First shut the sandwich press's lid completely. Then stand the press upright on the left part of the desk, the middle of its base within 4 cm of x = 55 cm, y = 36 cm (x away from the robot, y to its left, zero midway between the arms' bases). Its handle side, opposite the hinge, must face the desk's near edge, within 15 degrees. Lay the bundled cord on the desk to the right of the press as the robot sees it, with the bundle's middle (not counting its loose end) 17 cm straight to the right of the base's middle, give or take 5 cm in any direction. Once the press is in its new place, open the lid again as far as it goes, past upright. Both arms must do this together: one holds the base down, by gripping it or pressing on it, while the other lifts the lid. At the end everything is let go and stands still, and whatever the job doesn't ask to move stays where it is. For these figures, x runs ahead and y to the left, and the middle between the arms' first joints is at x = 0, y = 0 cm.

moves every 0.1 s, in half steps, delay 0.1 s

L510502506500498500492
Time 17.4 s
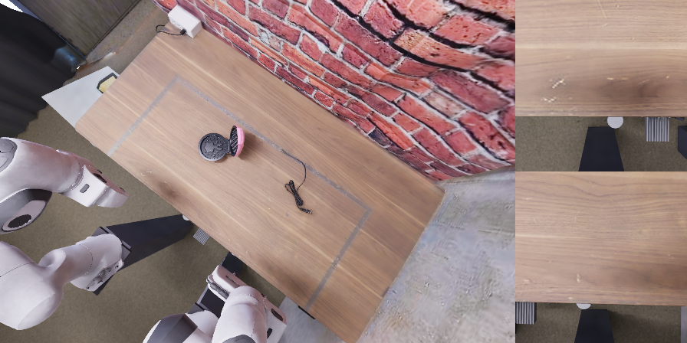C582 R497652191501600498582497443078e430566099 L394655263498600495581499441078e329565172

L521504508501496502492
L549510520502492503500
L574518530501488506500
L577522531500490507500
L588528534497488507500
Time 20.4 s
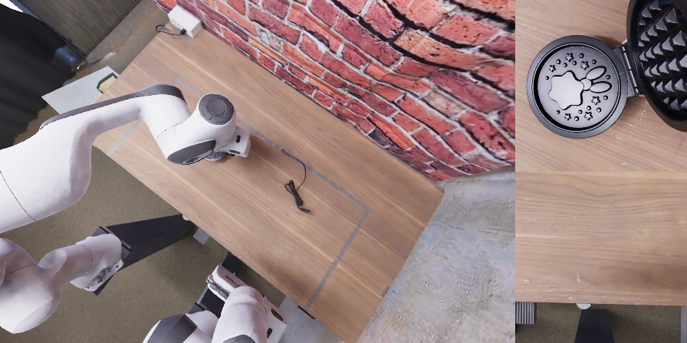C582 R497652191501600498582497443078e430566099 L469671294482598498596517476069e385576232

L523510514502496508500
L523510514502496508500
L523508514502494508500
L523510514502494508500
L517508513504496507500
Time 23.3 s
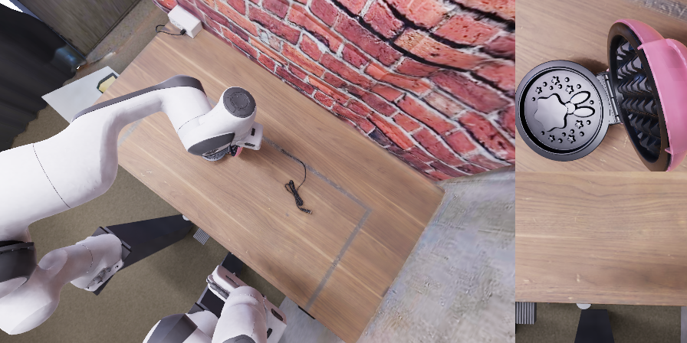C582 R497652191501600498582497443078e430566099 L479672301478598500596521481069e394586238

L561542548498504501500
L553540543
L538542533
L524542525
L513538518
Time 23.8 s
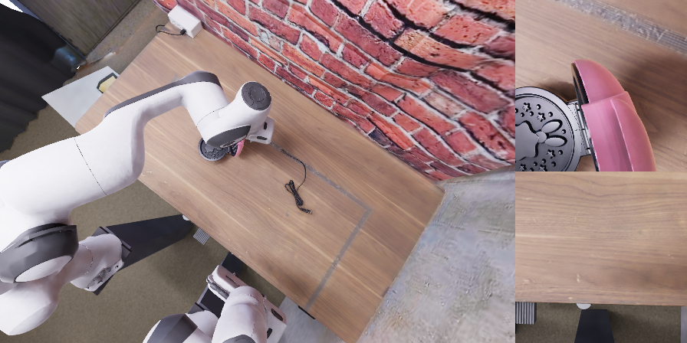C582 R497652191501600498582497443078e430566099 L486679306477597499596522481069e400595242

L508532514
L508524514
L509522511501506497500
L509522511500506496500
L509524511500506496500
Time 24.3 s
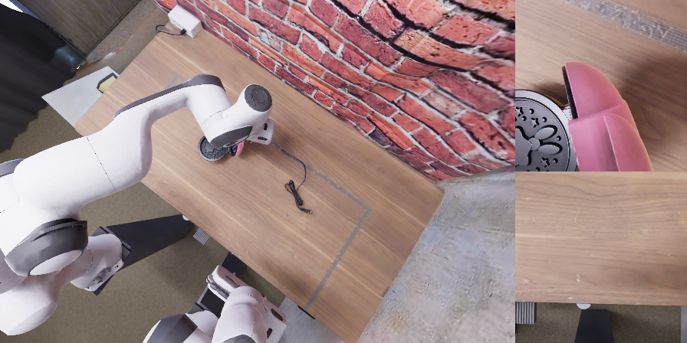C582 R497652191501600498582497443078e430566099 L485683306476597498595523481069e402598243

L509526511500506496500
L509522511501506495500
L509518511501506495500
L509512511501506495500
L509510511501506495500
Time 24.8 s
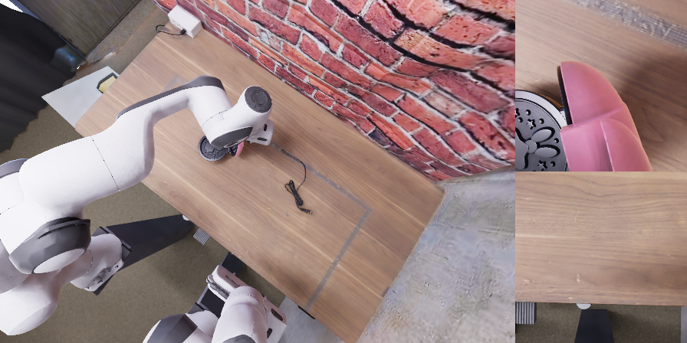C582 R497652191501600498582497443078e430566099 L485685307476597498595524481069e402599244

L511510510501506495500
L511510510501506495500
L507508508500506496500
L505506504
L504504502
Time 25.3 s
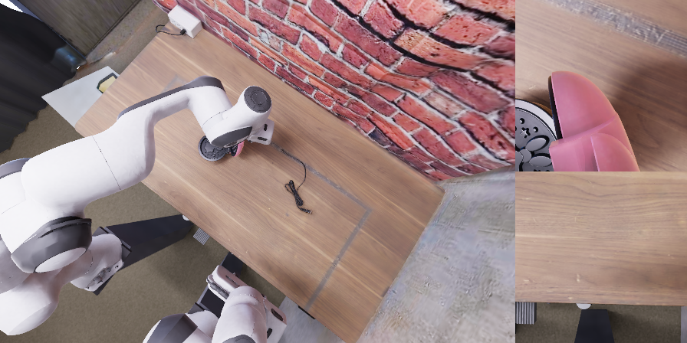C582 R497652191501600498582497443078e430566099 L486686308477597499595522479069e402599244

hold
hold
hold
hold
L499496498499498498479
L497496499501498497479
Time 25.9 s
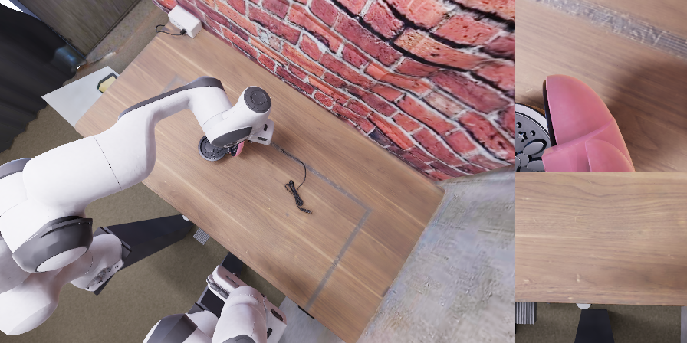C582 R497652191501600498582497443078e430566099 L486686308478598499595522478057e402600244

L487492498500498493491
L479490496499498491509
L463486492499498487500
L448480487497498483500
L436476482496498481500
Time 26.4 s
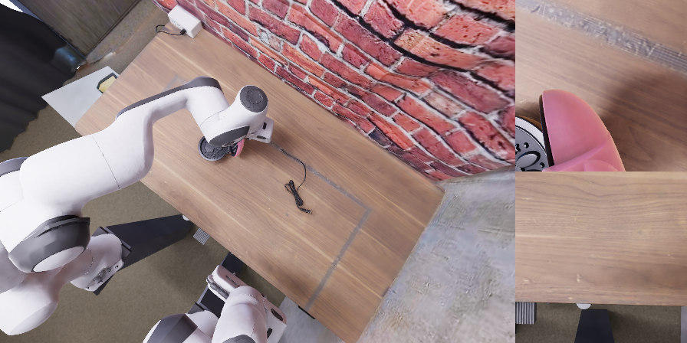C582 R497652191501600498582497443078e430566099 L486687310484599502596516479048e400597244

L430472476496498481500
R502502503500498500482 L427476471495502480500
R505504504500496500482 L427482467495506480500
R510506508500494500500 L426488465495516480506
R515510514500490500507 L425494463496526481506
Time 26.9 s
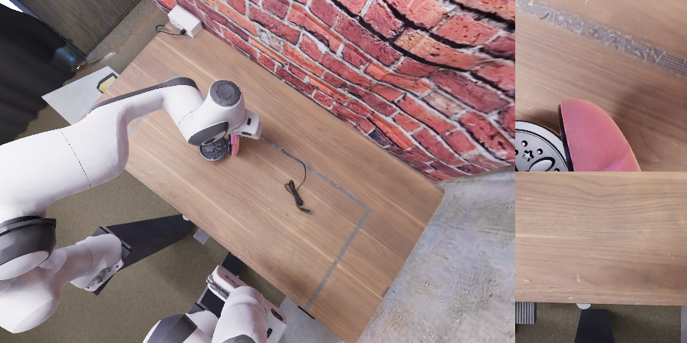C582 R497652191501600498582497444060e431566099 L478684312497600502597504475049e391588243

R525516522500486500500 L425498461498532480509
R531520528498482501500 L429500459498536480505
R539526535498478501500 L429502456499538482508
R547530540498474501500 L430504453498538485506
R552534544498472501500 L433508449501538486509
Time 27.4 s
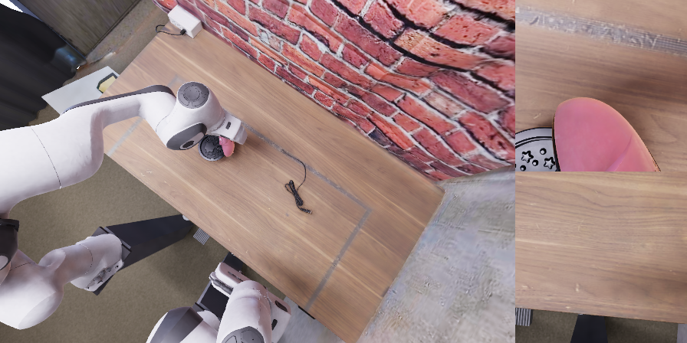C582 R500654195502600499587498450060e434564103 L470685311508600502590494456060e384581242

R554536547497470502500 L434510448502538487506
R553538550497470502500 L435514446503538489508
R551538551497468502500 L437516445503536489506
R551538551497468502500 L438522444505538488509
R551538551498468501500 L439526441505538488506
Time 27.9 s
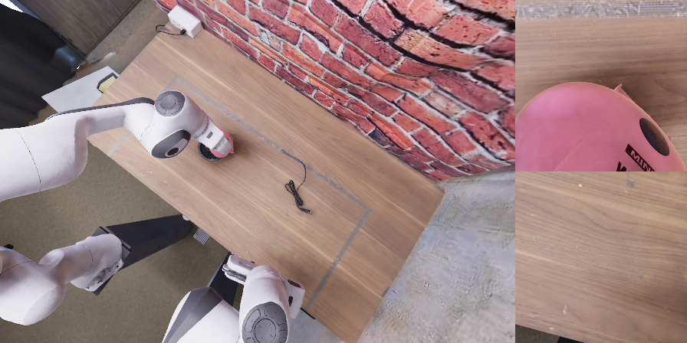C582 R508659202501600499594498466060e442560114 L461689307516599502575489435073e377577241

R553536550498468501500 L439532436506540487500
R553538550497470499500 L438536435507542489500
R553538550497470499500 L437542433509542488500
R554538552497468499500 L436546431509544488500
R554538552497468499500 L435552438509546492500
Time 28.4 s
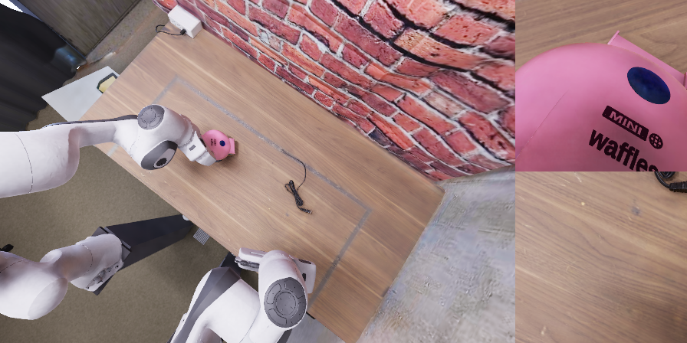C582 R516664209501600500598499483060e451559125 L452696302524597502554488417077e372576242

R554538552498468501500 L436558447511546496500
R553540550498470501500 L444564457511546498500
R551540551498470501500 L450570462511548498500
R551540551498470501500 L462572467509538499500
R551540554499470503500 L468572470506530499500
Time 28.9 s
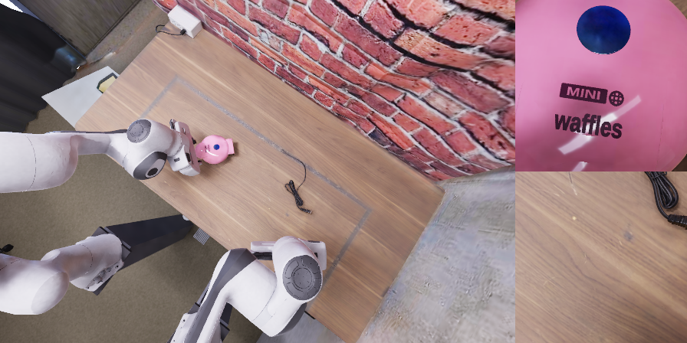C582 R525670217502600499600498503060e460560137 L441708297527596502526495404077e368578247

R551540554499470503500 L473566474502518499500
R551540554502472503500 L477560477500510500500
R551542554502472503500 L482546478
R551542554501472502500 L486534480
R552542553501470502500 L487510482
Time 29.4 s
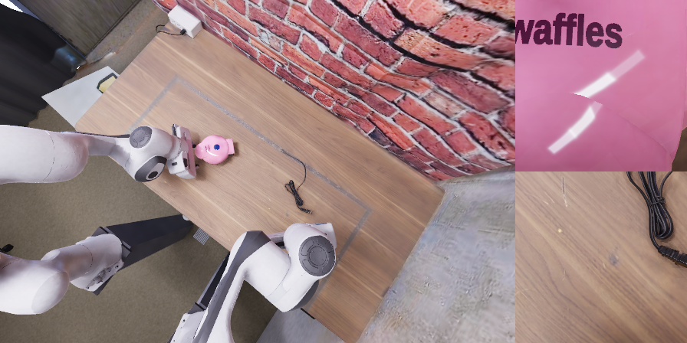C582 R533675225502600499598499521060e467563147 L438717296527596501520496402077e368582252

R552542553501470502500 L487490482
R553540550502472503500 L481458483
R554540547502474503500 L472428484
R543534537501480502500 L468426482
R539532535501482502500 L477420486498506513500
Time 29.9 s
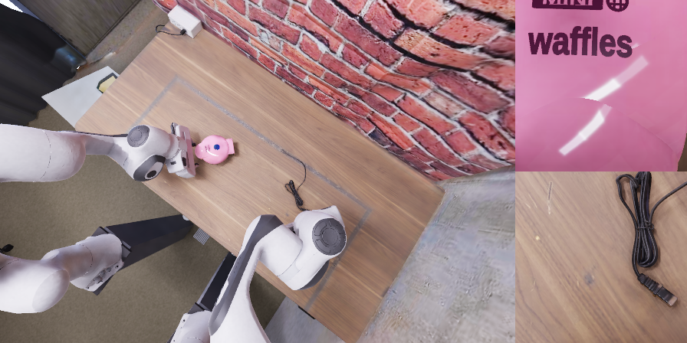C582 R540679232502600499593499536060e472567155 L438714298529596503519497402077e367581252

R535530535502482503500 L493418488496510521500
R535528535502482503500 L509420488496512525500
R531528533502482503500 L530418499498512527500
R530528531500484504500 L540422504498512532500
R526526529500486504500 L541432510498510532500
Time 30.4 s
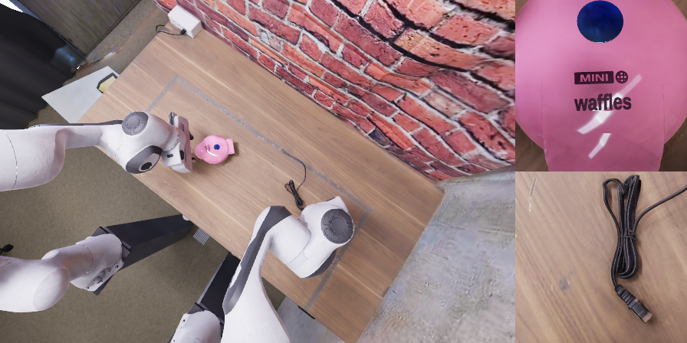C582 R545682237502600499589498545060e476571160 L440699300520598501513498401077e365574243

R519522524500490504500 L526454508499504526500
R514520520500492504500 L518466508500502523500
R511516514500492504500 L510476506499502522500
R510514513501494506500 L510478506497502523500
R509514511501494506500 L512480505498500520500
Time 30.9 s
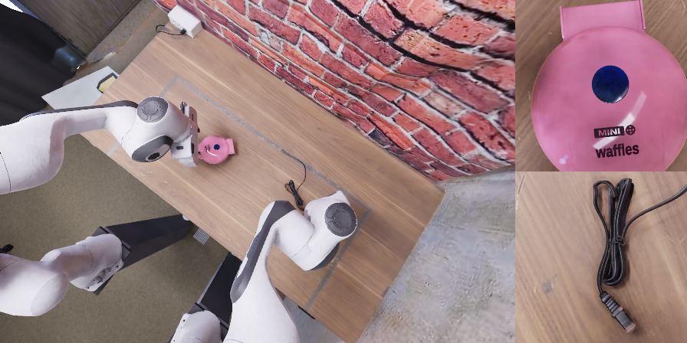C582 R548684239502600499587498550060e478574163 L447690304509600501507500400077e369573240

R508514509501496506500 L511486503499500517500
R506514510500496504500 L510492501498498515500
R505512509500496504500 L502500496498498513500
R503512510500496504500 L502502496498498513500
R505512509499496505500 L502500496498498513500
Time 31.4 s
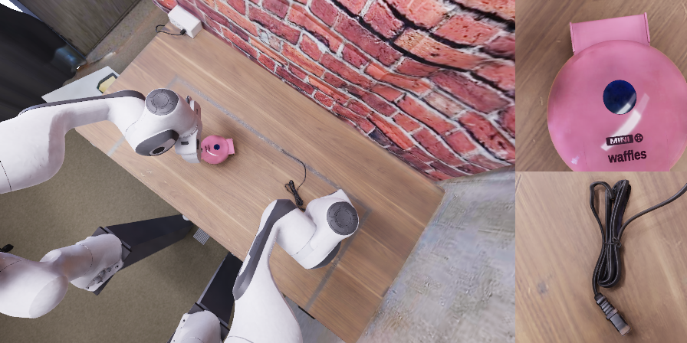C582 R549685240502600500586498551060e479574164 L450685306503600501504501400077e371574240

R505514509499496505500 L503498498498498513500
R507514508499496505500 L505496497498498513500
R504514507499496505500 L501500495497496511500
R503512505499496505500 L499504494499496510500
R503510505499496505500 L495506491499496510500
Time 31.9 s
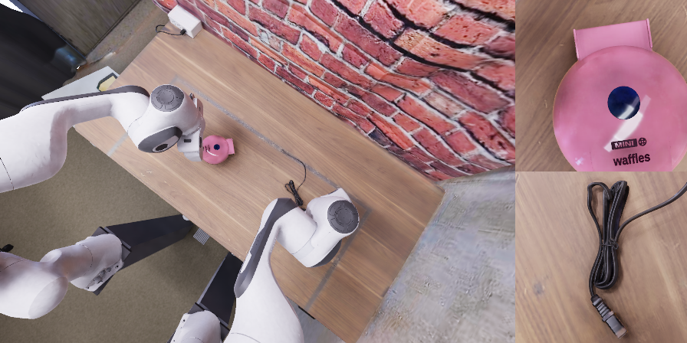C582 R550685241502600500585498552060e480575165 L452684307501600500503500400077e372575241

R502510503499498505500 L492508491499496510500
R502508503 L494508490498496508500
R502506503 L494508490498496508500
R501504502 L495506491500496507500
L499502494
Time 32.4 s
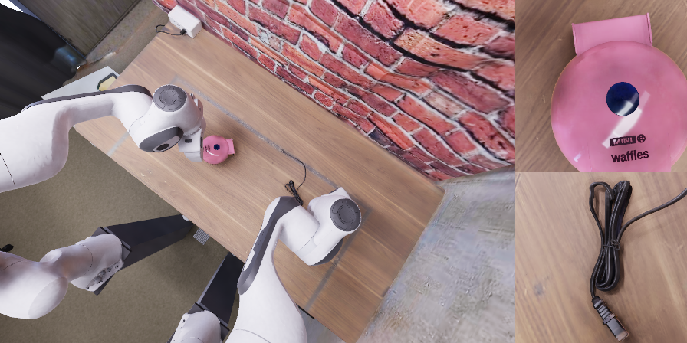C582 R550687241500600499585500553060e481576165 L452684307498600500504500400077e372575241

L498500497
hold
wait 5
R496510505502498499500 L512504500
R491520512 L523510500499498503500
R486544527502496499500 L552520502498494508500
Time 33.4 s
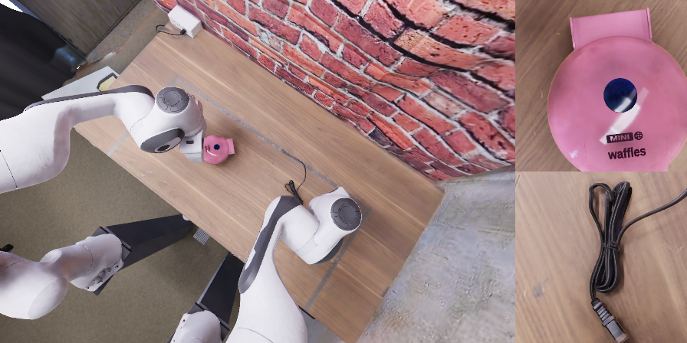C582 R550687242500600499584501554060e481577166 L452685306496600500505500400077e373576241

R482568541502494499500 L575532502497492511500
R484574547502494499500 L584536504497492511500
R487584552502494496500 L592542506497490511500
R489588556502494496500 L593544512497490514500
R488590558502492496500 L597544514497488514500
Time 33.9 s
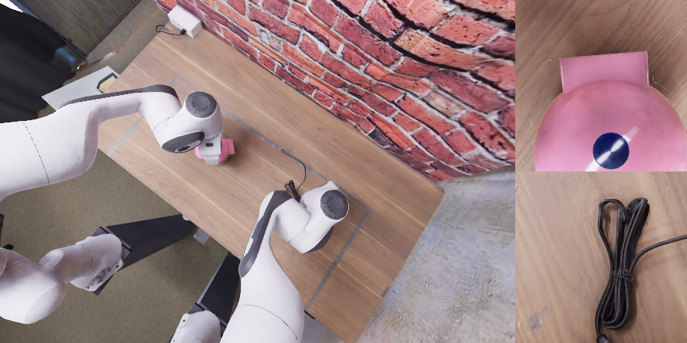C582 R546697247498600499582503557060e484581171 L463689305489599499510500400077e381582245

R492570549502494496500 L577536517499490510500
R497572539503496493500 L573546517498492508500
R501578530503498493500 L570556516498492508500
R504572523503500493500 L563554516498492508500
R504568519501500495500 L550570514499494505500
